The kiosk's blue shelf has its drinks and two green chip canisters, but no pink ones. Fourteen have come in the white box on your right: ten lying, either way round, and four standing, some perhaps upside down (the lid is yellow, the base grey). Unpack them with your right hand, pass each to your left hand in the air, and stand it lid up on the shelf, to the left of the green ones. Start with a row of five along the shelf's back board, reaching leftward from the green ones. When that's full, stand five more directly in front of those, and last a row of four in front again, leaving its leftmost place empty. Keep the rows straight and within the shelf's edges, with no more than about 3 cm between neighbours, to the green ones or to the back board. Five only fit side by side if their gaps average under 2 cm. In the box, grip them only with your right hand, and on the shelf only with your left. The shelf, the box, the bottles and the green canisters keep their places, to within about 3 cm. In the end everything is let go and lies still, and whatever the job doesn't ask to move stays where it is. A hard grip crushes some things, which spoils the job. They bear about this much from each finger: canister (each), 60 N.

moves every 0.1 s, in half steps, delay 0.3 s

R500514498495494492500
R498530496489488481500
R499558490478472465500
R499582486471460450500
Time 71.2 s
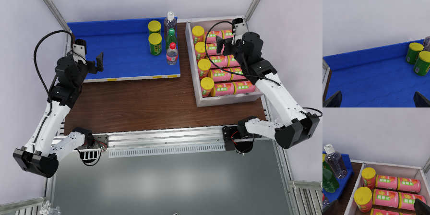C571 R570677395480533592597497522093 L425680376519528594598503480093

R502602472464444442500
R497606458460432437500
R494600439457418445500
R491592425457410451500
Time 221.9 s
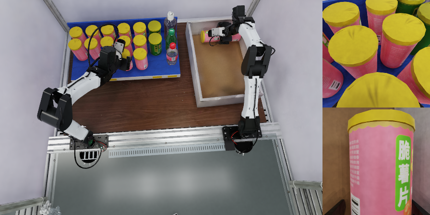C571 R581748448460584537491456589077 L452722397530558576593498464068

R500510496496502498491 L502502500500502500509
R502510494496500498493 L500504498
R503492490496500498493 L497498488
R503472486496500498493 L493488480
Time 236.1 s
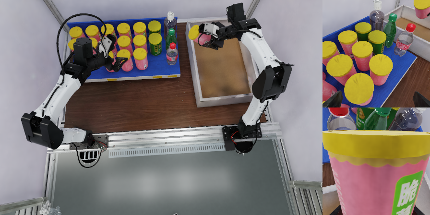C571 R549701406436570532517473595068 L454693381567548557568493427092

R373408363488470561504 L615432425516578477500
R370428365486470557500 L615432423516578477500
R375454388493476550490 L611444429513570479500
R379468416497482544490 L606452437513560479500
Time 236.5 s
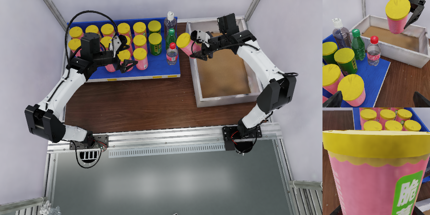C571 R531693385419556516513490599068 L470687375585539534540493408092

R405468454508490539490 L585464451511544483500
R427458481514496535504 L566472464509532489500
R455446507518500531500 L540470477507520490500
R473444520520502525490 L523468483507514492500
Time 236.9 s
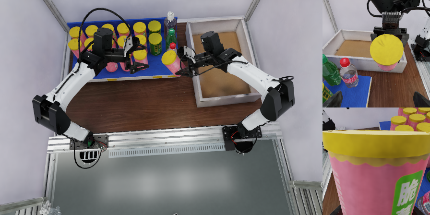C571 R513698364411546498502506600068 L486683368594531510512496401092

R483450521519502521490 L511472481505512492500
R487454517519500517490 L509474481502512494500
R489458513517500515504 L509476481502512494500
R491460513517498513500 L507478480500512496500
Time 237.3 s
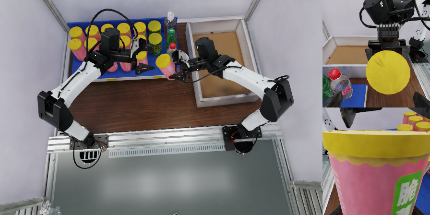C571 R508698362408540498501507600068 L491682367596529505505498400092

R491464511515498513490 L507480482500510496500
R493468510513498511490 L505488486500508498500
R495472508511500509504 L503500490
R498478504508500507500 L500506496
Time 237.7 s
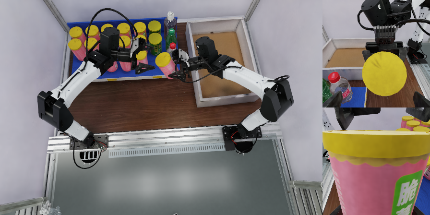C571 R507696363407537499501505600068 L492680366596527502503499400092

R500484502506500504490 L500506500
R500488500 L500506502
R502490500502500500504 L500506502
R502492500 L500504502
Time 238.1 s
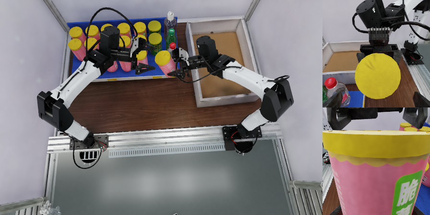C571 R506694364406534501501501600068 L493678364597525499499500400092

R502492498500500500490
R502494498
R502494498500500500504
R502494498
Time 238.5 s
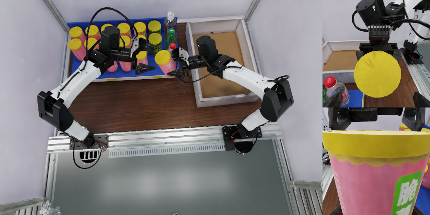C571 R506693364406533501501500600068 L493679364597526499499499400092

R500494498500500500490
R500494498
R502496498500500500504
hold
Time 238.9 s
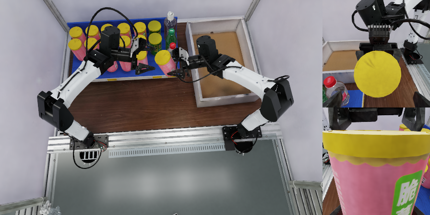C571 R506693364406533501501500600068 L493679364597526499499499400092

R502500498500500500490
hold
R500504500500500500504
R500504500
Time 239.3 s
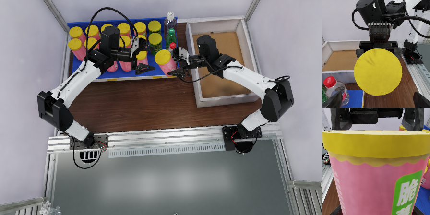C571 R506692364406533501501499600068 L493679364597526499499499400092

R500504500500500500490
R500504500
R500504500500500500504
R500504500 L518502499
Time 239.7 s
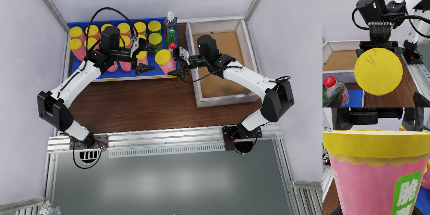C571 R506692364406533501501499600068 L493679364597526499499499400092

R500504500500500500490 L538502496496500500500
R500504500 L562506496
R500504500500500500504 L576502501
R500504500 L570496507
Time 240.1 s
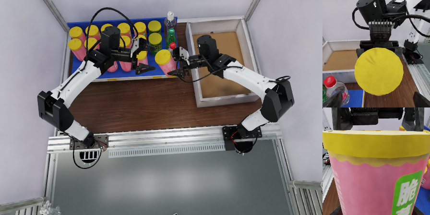C571 R506692364406533501501499600068 L494679364596527499499499400092

R500504500500500500490 L561492510500494496500
R500504500 L535484512500494494494
R500504500500500500504 L517478513502494494494
R500504500 L503476512502494494489
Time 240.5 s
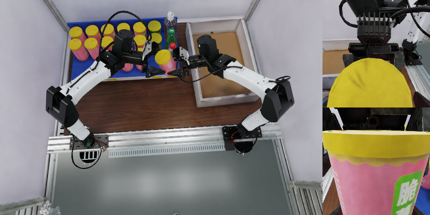C571 R506692364406533501501499600068 L505684362596529496497496400092

R500506500498500498490 L501476510502496494493
R500506500 L501478508502496494489
R500506500498500498504 L499478508502498494493
R500506500 L500480506502498494482
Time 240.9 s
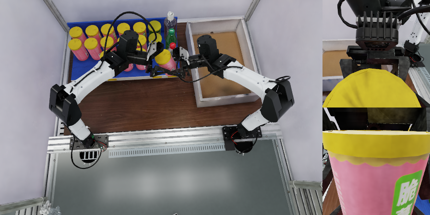C571 R506692364405533501501499600068 L508684362596529497498496400083

R500506500498500498490 L500486504500498496486
R500506500498500498523 L498490502500500498490
R500506502498500498523 L498492500500500498493
R502506502498500498519 L498492500500500498493
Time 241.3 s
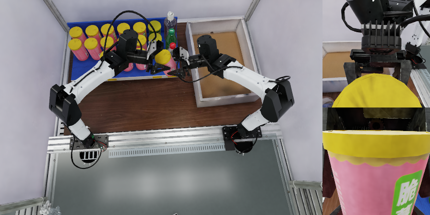C571 R506692363405532501500499600068 L508683363596528499499497400069

R500506502 L498494500500502498493
R516500501 L476490502502500498490
R532494500 L454486505
R570480499 L412478522500488502490
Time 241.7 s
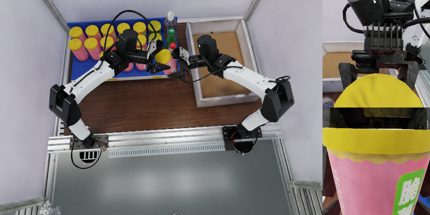C571 R506692363405532501500499600089 L508682363596527499500496400068

R606464497 L373472538500476506490
R629454490 L341472548497462512490
R634454481498494500500 L328484551493454516490
R606474475494490498500 L327504547489446521490
